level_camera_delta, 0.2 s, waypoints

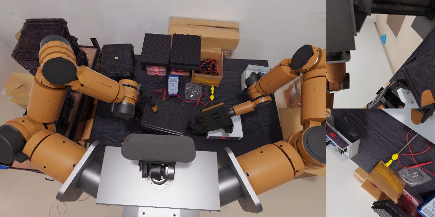R 267 1065 447, 18 74 65, 97 -4 -22, 148, tips -93 -47 167, -183 -206 116, -142 -208 112, -36 -90 44, -18 -109 36. L -81 983 430, 83 35 -44, -51 80 -33, 115, tips -98 60 160, -166 188 118, -135 205 126, -37 90 43, -18 109 35. Camera 1194, -1 91 43, 100 1 0

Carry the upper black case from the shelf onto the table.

R507504501499498499502t500500500i500500500m499499500r500500499 L508506491498498498498t501500500i500500499m500500500r500500500
